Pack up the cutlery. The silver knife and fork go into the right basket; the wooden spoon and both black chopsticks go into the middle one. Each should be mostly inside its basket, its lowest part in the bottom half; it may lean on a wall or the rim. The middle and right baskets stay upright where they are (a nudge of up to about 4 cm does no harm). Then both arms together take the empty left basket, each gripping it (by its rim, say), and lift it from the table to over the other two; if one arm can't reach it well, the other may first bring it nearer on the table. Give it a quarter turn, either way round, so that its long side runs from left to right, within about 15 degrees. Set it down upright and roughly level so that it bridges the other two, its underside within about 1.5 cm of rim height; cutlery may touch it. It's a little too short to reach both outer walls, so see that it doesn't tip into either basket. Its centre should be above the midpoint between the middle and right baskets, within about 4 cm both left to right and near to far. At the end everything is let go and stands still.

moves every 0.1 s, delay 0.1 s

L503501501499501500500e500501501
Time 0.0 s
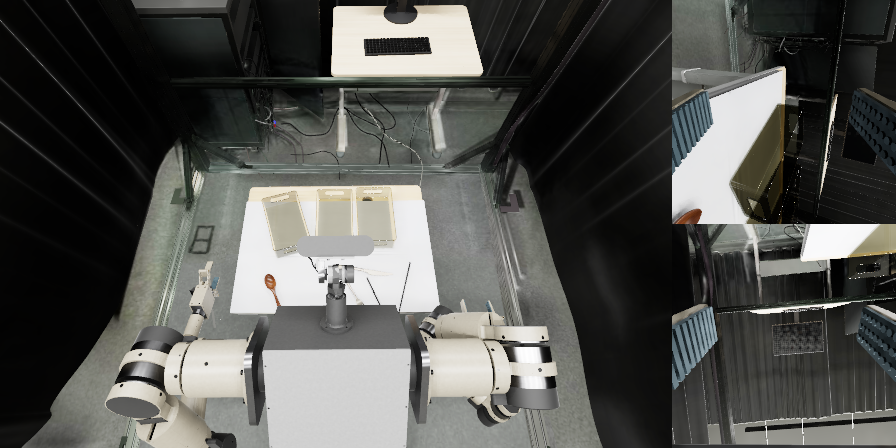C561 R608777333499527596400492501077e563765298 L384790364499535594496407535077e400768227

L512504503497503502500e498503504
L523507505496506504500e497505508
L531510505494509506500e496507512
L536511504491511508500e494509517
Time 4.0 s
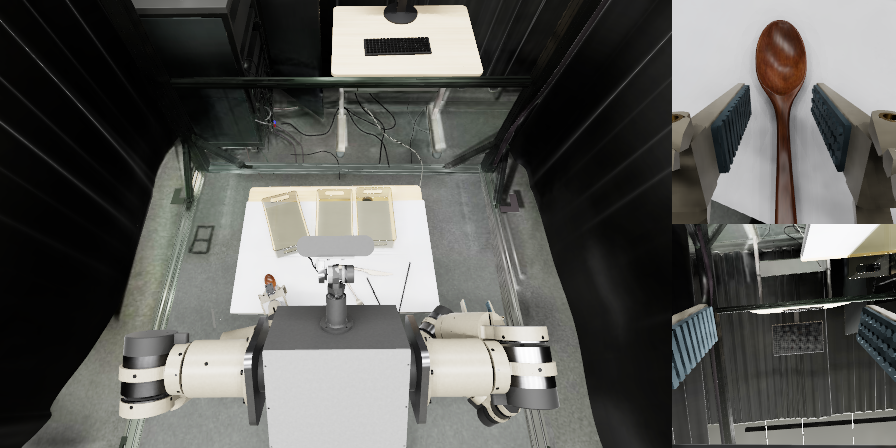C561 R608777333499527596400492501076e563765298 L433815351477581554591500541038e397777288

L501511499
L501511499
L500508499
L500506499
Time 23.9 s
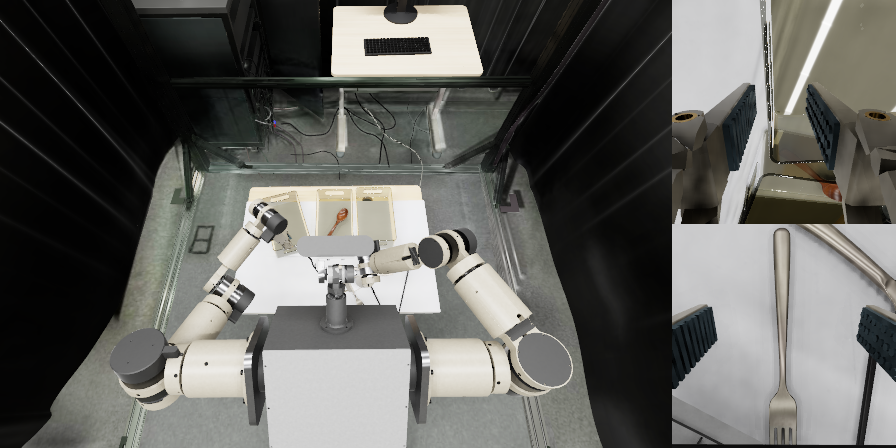C561 R507814359484594530587499549076e556686334 L450800393520598509469497595031e407743332

hold
hold
hold
R500506500500499500460
R499511501500499500460
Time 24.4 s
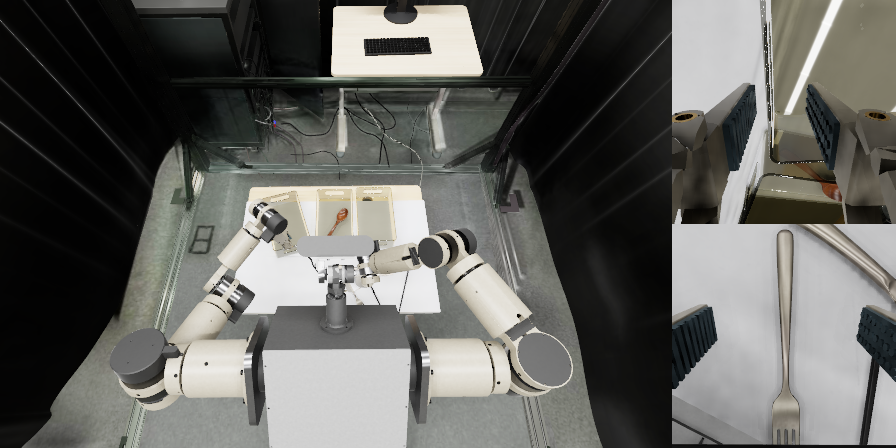C561 R506815359484594530587500550073e556687334 L450800393520598509469497595031e407743332

R499513501499500500460
R499513501499500500477
R500510500500500500492
R500507499
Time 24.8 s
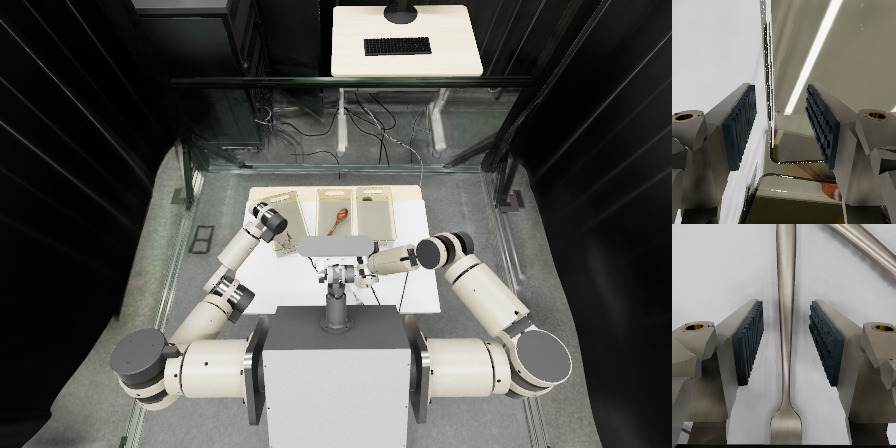C561 R506820359483594529587500550028e556691335 L450800393520598509469497595031e407743332

R500505500e506510506
R500503500e508510508
R499502499499500500473
R500501500500500500473
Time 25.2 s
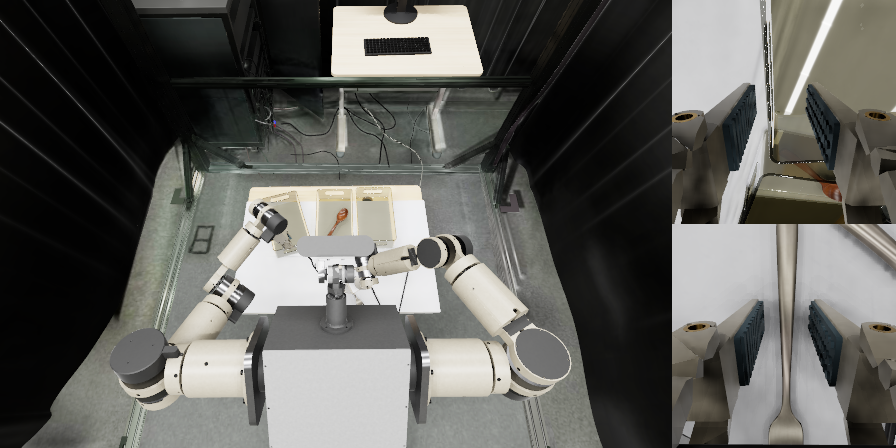C561 R506822359483594529586500550022e557694337 L450800393520598509469497595031e407743332

R500500500500500500484
R500500500500500500492
R500500500500500500492
R501500500500500500492
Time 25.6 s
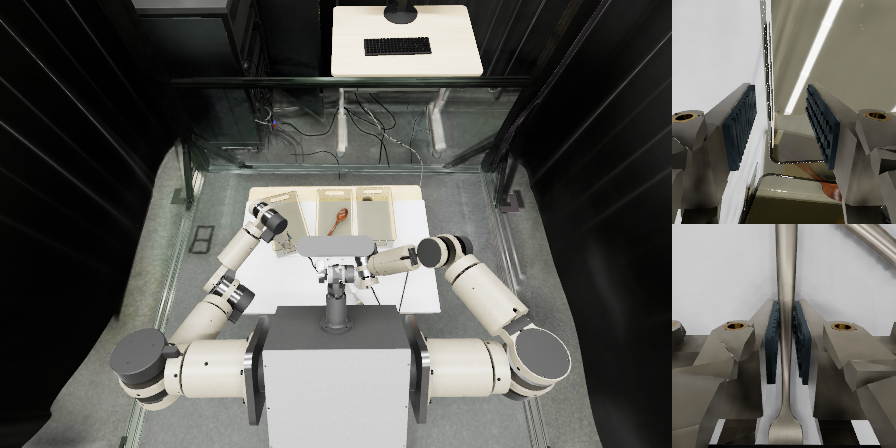C561 R506822359483594529586500550008e558694337 L450800393520598509469497595031e407743332

R500494500
R500488500
R500486500
R500486500
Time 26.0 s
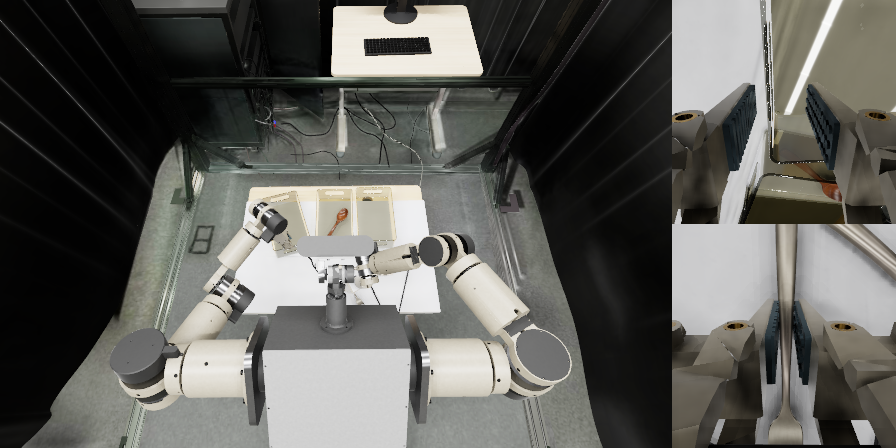C561 R506818359483594529586500550008e558692337 L450800393520598509469497595031e407743332

R500486501
R500486501e510495505
R500486500e510496506
R499487499
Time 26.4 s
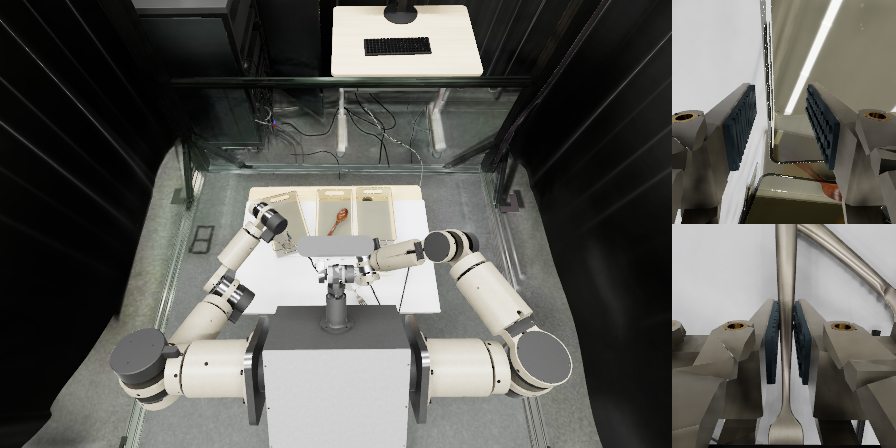C561 R506812359484594529586499550008e561688338 L450800393520598509469497595031e407743332

R500492500
R500498500
hold
hold
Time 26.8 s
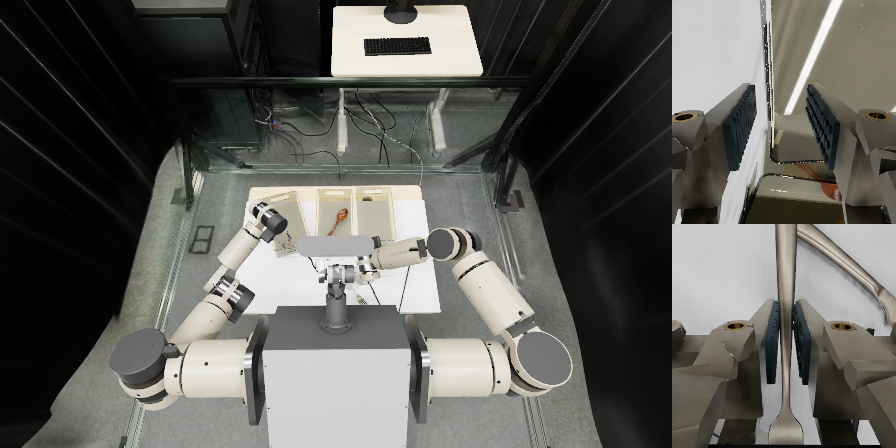C561 R506810359483594529586500550008e562686338 L450800393520598509469497595031e407743332

R502497507501502499492e499498499
R506488522503508497492e498494497
R510476537504514496492e496489494
R510466542504518496492e495484492
R509458540503519496492e493483490
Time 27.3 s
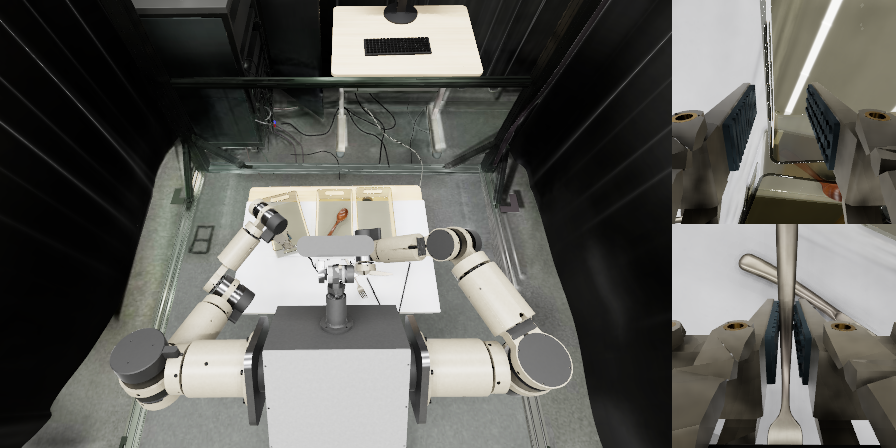C561 R509803370493594535593494536008e561683337 L450800393520598509469497595031e407743332

R503456531501518499492e493483490
R498458521499516501492e494485490
R495465513498512502492e495489492
R495478506499507502492e497493495
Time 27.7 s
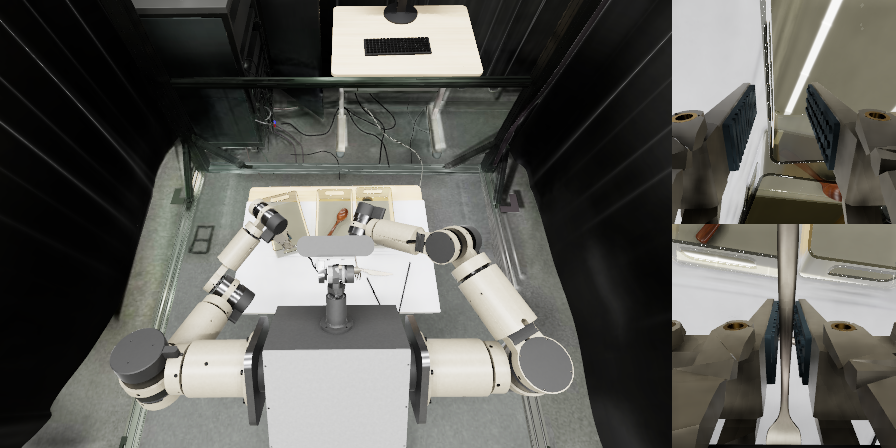C561 R510785382504594535599492511008e559677333 L450800393520598509469497595031e407743332

R498492502e499497498
hold
hold
hold
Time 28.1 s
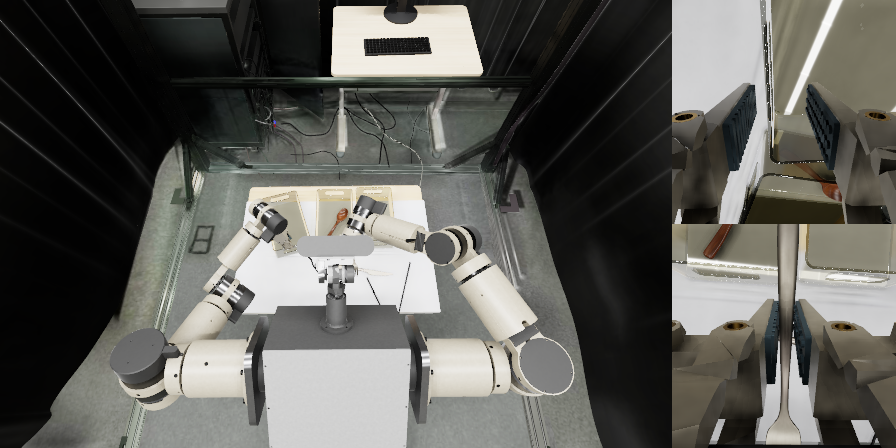C561 R509781383504594534600493507009e558676332 L450800393520598509469497595031e407743332

hold
R502501503e500501501
R508503510499501499492e502505503
R517507519498504499492e503510506
R525511527498506499492e506514509
R532513534499506498492e508518511
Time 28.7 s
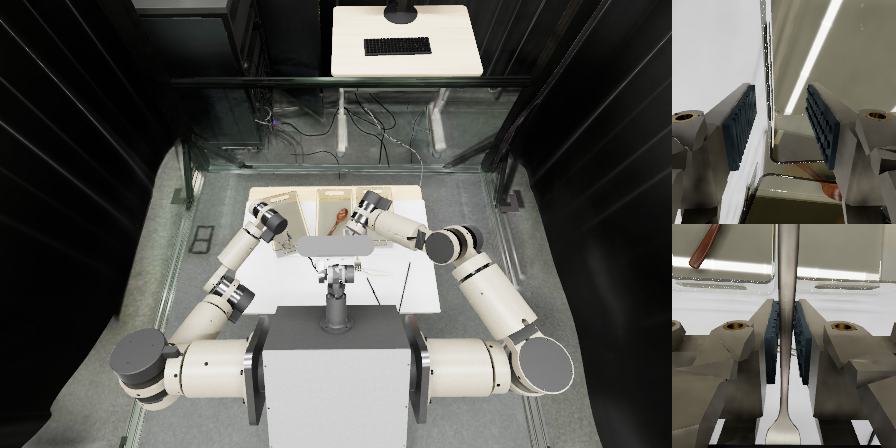C561 R514783389506594532600492503009e559679334 L450800393520598509469497595031e407743332

R535514539499505499492e509522512
R538514543499504499492e511526512
R540514546500503499492e512530512
R538513546501501500492e513532511
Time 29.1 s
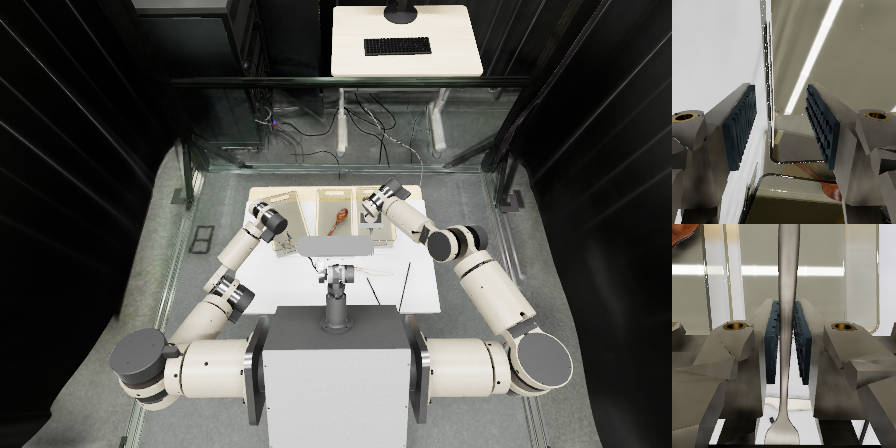C561 R530789407510595530600491497009e563688339 L450800393520598509469497595031e407743332

R534510545503497501492e515533510
R528508542504494501492e515534507
R523506539505490499492e515538505
R514505532506486499492e517538504
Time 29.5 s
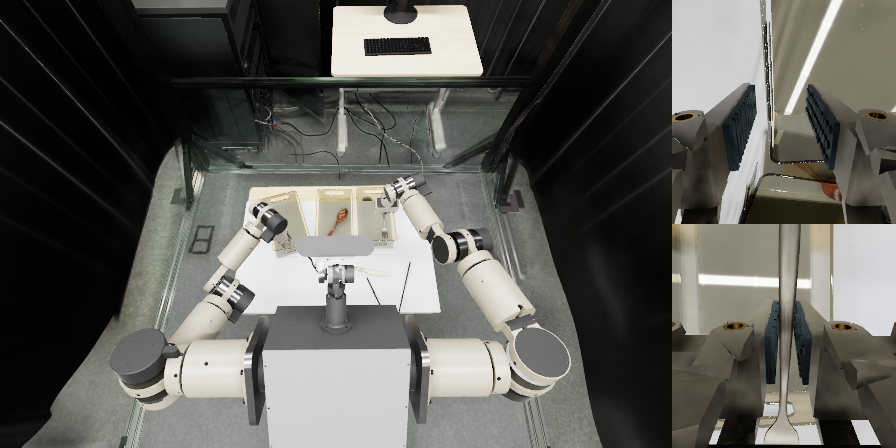C561 R542792426507593535600492503009e570703343 L450800393520598509469497595031e407743332

R504504524506484500492e518534502
R497504517506482498492e517533500
R489505508505481498492e514531498
R484506500504480499492e515528497
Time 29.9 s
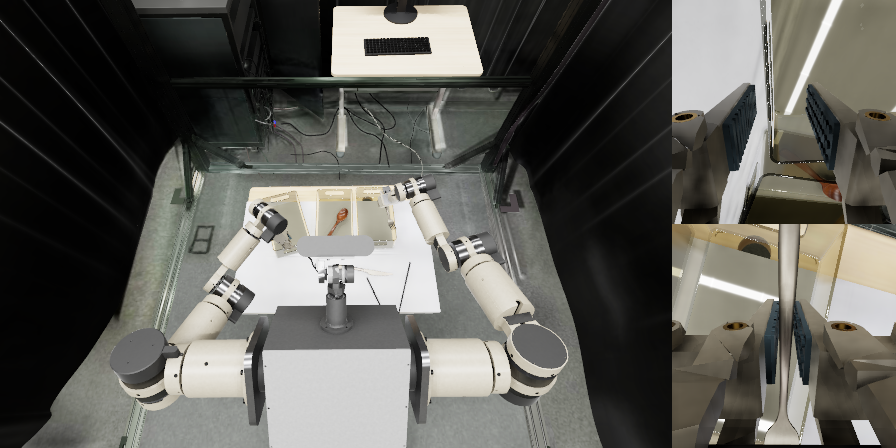C561 R542794436497590544595489528009e577718344 L450800393520598509469497595031e407743332

R483507494503481499492e515524497
R484507491502485499492e511518497
R487506492502489499492e507513497
R493504494501493499492e504508498
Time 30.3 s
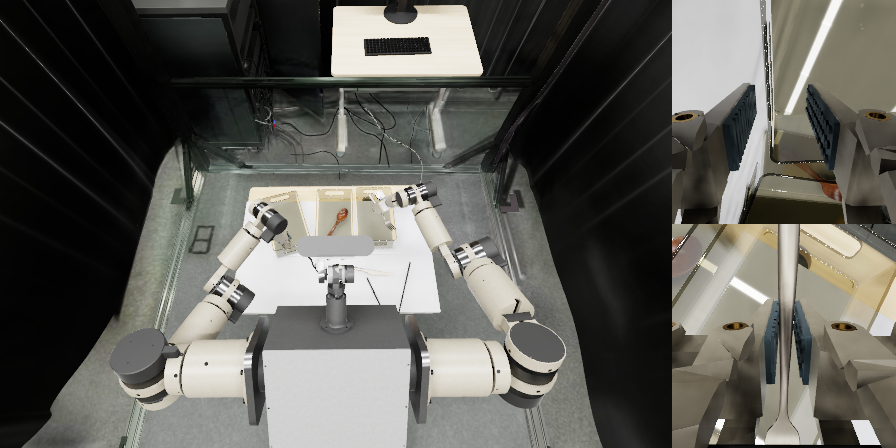C561 R534796433486588546585487551009e582727343 L450800393520598509469497595031e407743332

R498502497e501503499
hold
hold
hold
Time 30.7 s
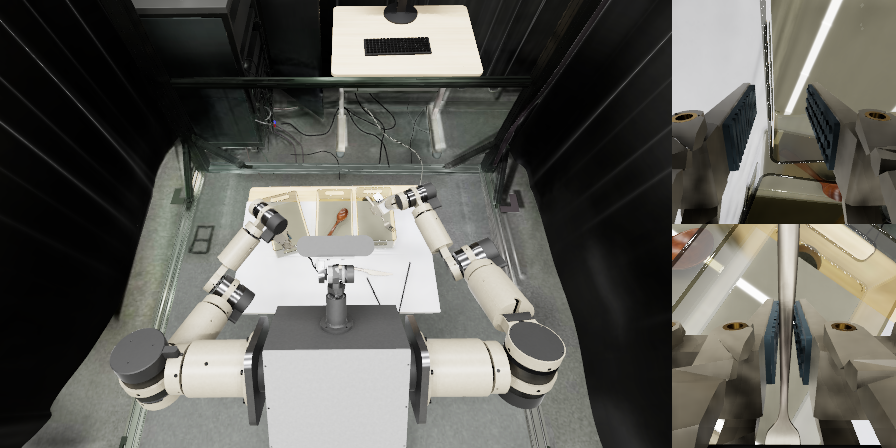C561 R533797432485588546583486554009e583729342 L450800393520598509469497595031e407743332

hold
R500505500
R500511500
R500513500
R500513500
R500513500
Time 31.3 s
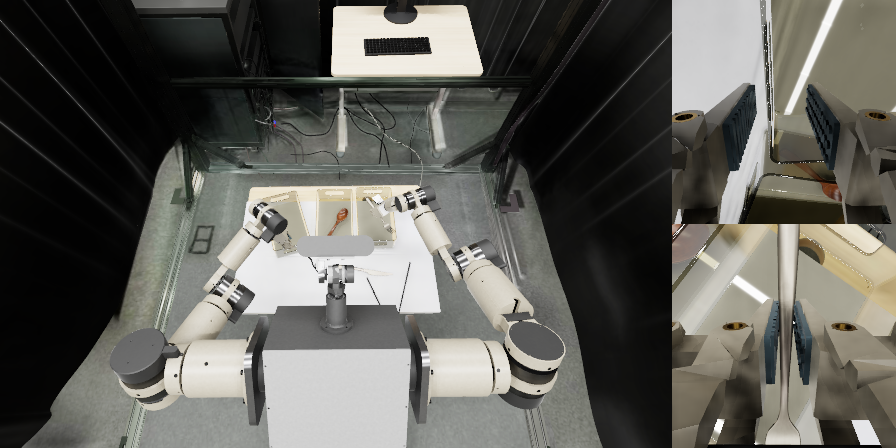C561 R533801432485588546583486554009e582730342 L450800393520598509469497595031e407743332

R500513500
R500512499
R500512499
R501513500
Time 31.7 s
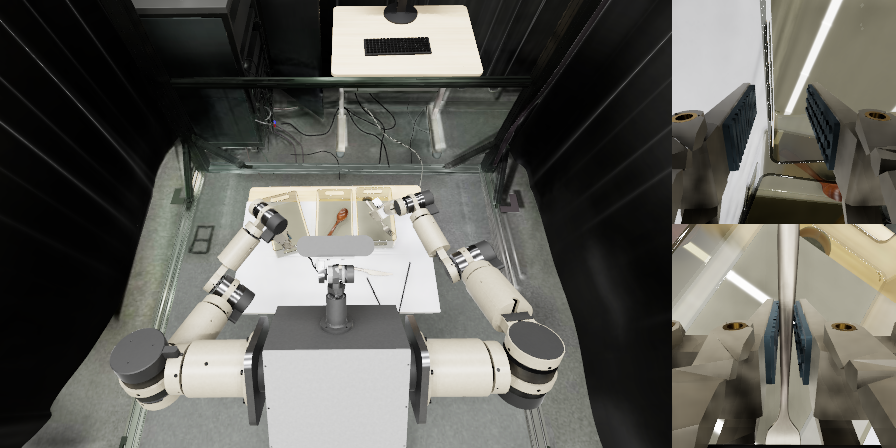C561 R533806432485588546583486554009e581730341 L450800393520598509469497595031e407743332

R500513500
R500513499
R500512499
R500513500
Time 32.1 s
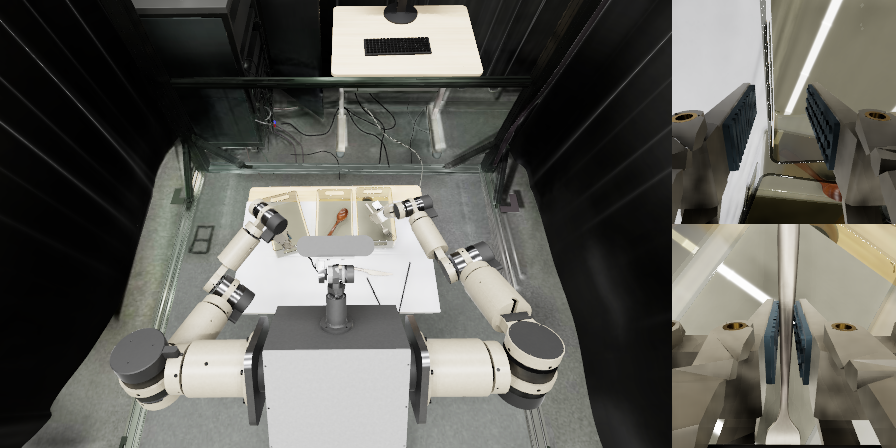C561 R533812432485588546583486554009e579730341 L450800393520598509469497595031e407743332

R500513500e490487502
R499509499
R500505500
R500503500499500500519
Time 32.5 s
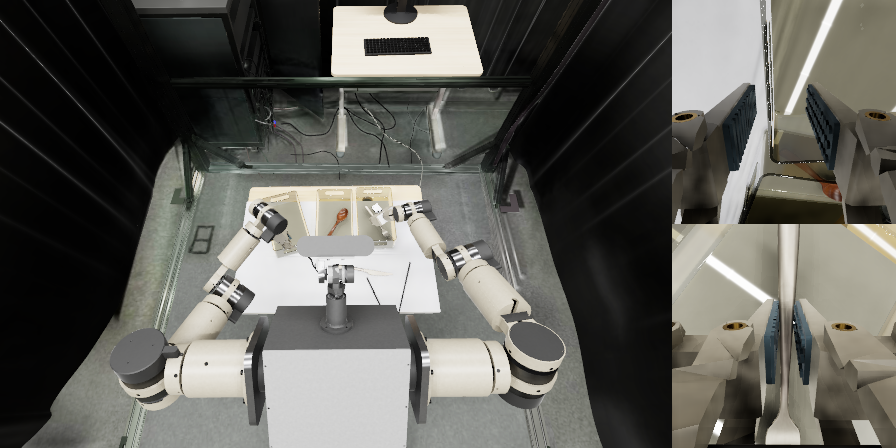C561 R534816433485588546583486554009e577727341 L450800393520598509469497595031e407743332

R499501499499501500519
R499500500500501500515
hold
hold
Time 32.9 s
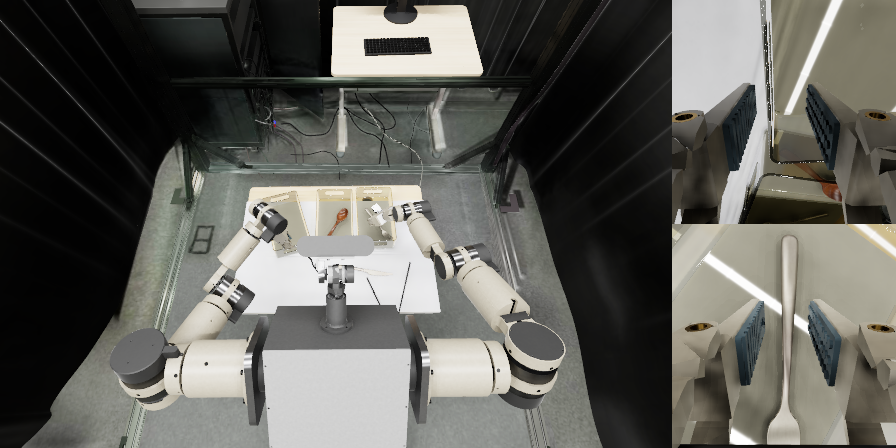C561 R534817432486588545583486554026e576726342 L450800393520598509469497595031e407743332

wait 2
R500494500
R500488500
R501492501e508509498
R501492501e509516497
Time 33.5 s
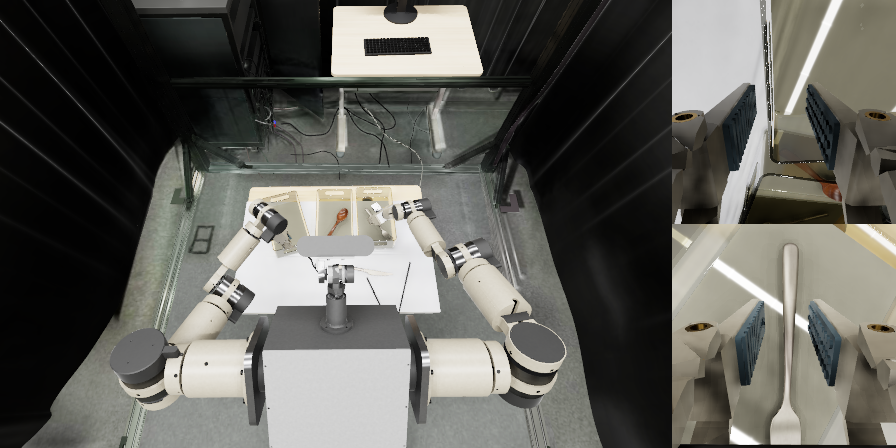C561 R533814432486588545583486554026e576725342 L450800393520598509469497595031e407743332

R500489499
R501492500
R501493501
R500488500
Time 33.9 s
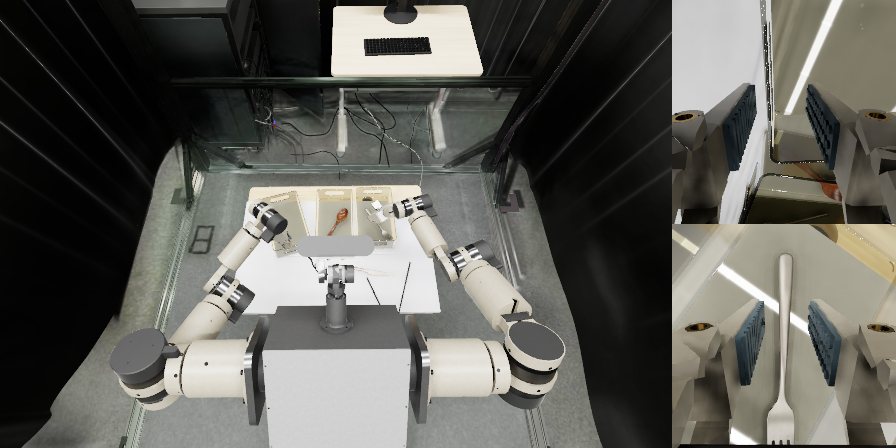C561 R533810432486588545583486554026e579729341 L450800393520598509469497595031e407743332

R500492501
R500493501
R500488500
R501487501
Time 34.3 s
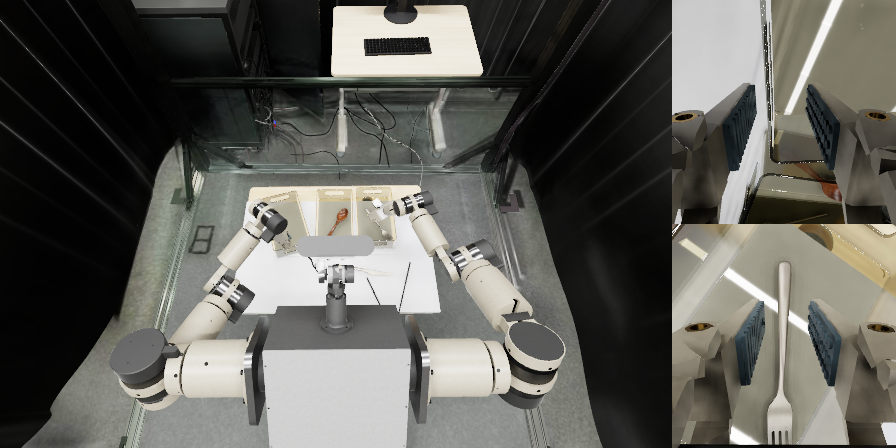C561 R533806432486588545583486554026e580729341 L450800393520598509469497595031e407743332

R500487501
R500487500
R500487500
R500487501
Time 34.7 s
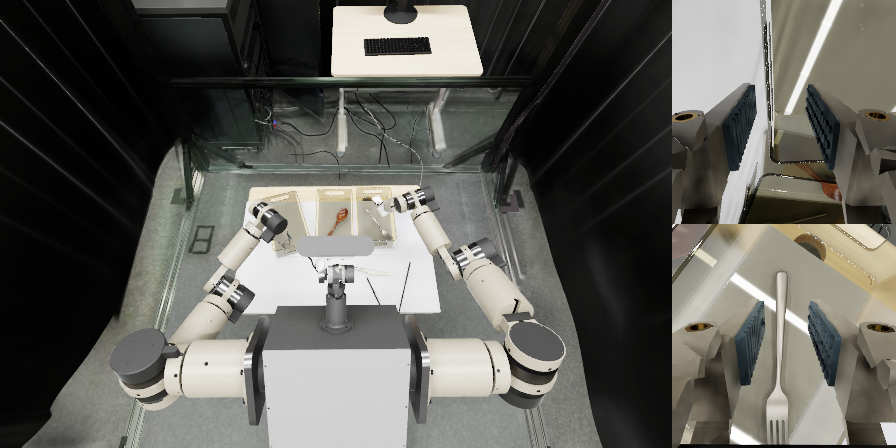C561 R533801432486588545583486554026e582728342 L450800393520598509469497595031e407743332

R500486501
R500486500
R500487501
R501487501
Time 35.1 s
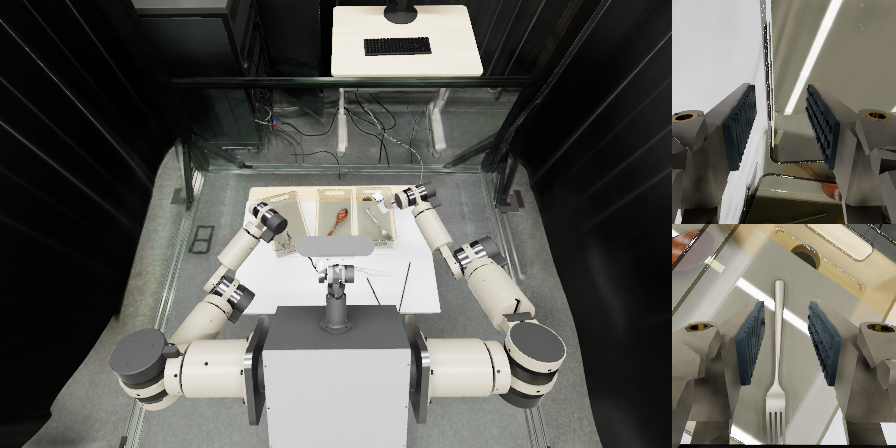C561 R533795432486588545583486554026e583727343 L450800393520598509469497595031e407743332

R500486500
R500492501
R500498501
hold
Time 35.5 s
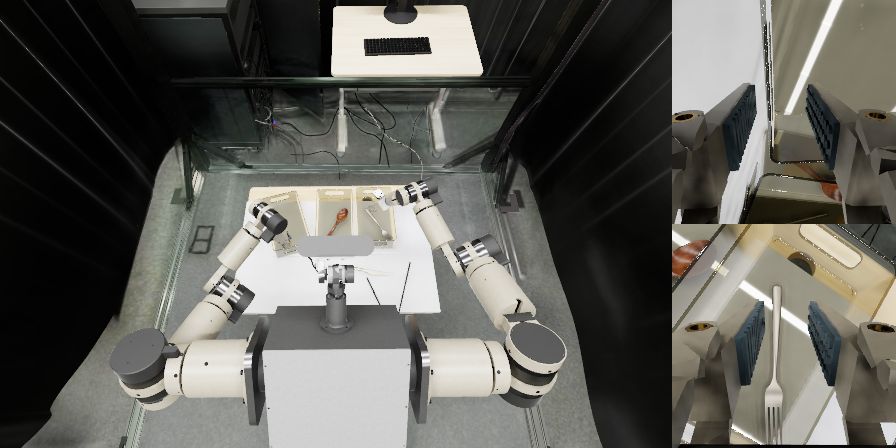C561 R533791432486588545583486554026e583726343 L450800393520598509469497595031e407743332

hold
R497502494498497501500e501503499
R489505480495491501500e503512497
R482508462492485502500e504521494
R480507448490479504500e506529491
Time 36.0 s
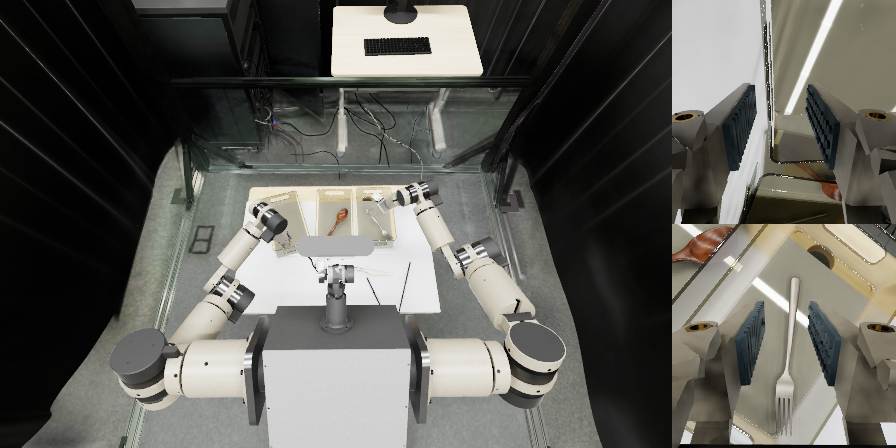C561 R530792426480590539577490563026e584729342 L450800393520598509469497595031e407743332

R483504441490474505500e507532488
R487501441492473506500e506532486
R494498446495476506500e506529486
R499497457497481505500e506523488
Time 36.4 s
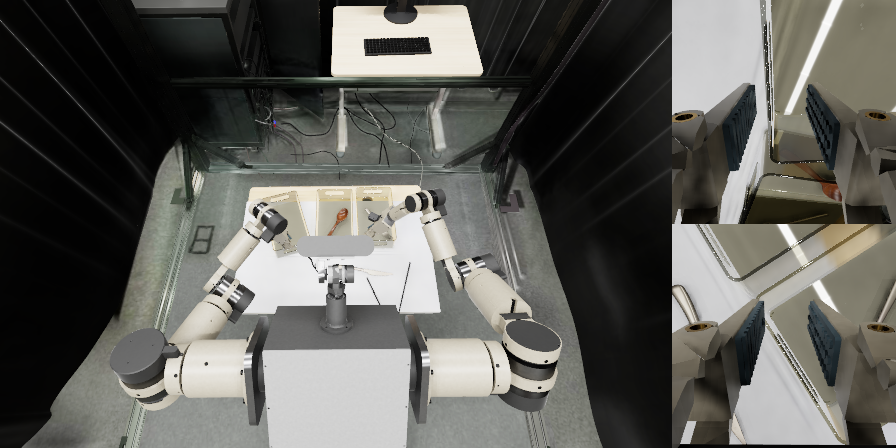C561 R523793400463592515548504588026e586741338 L450800393520598509469497595031e407743332

R501499474498488503500e503513492
R501500490499496501500e501505497
hold
hold
